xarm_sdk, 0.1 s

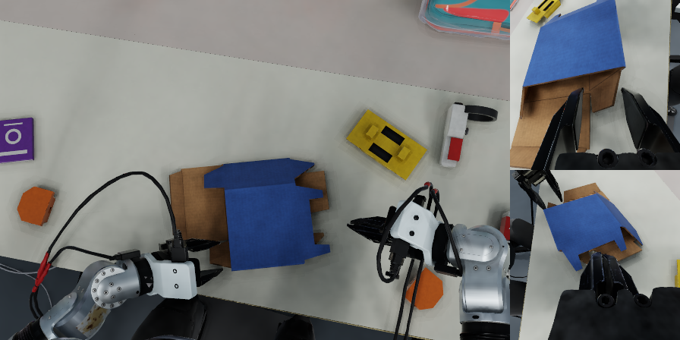R 271 -128 109, 3 86 -51, 100 -5 -2, 1. L 177 56 41, 49 -71 -51, -87 -35 -34, 35. Camera 115 -26 899, 24 7 -97, 28 -96 0
right.set_servo_cartesian([271.3, -127.9, 108.8, -177.7, -59.4, 85.4])
right.set_gripper_position(7)
left.set_servo_cartesian([177.4, 56.0, 41.5, -146.2, -52.1, -95.8])
left.set_gripper_position(365)

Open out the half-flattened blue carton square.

right.set_servo_cartesian([271.3, -127.7, 108.7, -177.8, -59.4, 85.5])
right.set_gripper_position(9)
left.set_servo_cartesian([182.1, 48.2, 31.4, -146.3, -52.1, -95.8])
left.set_gripper_position(352)
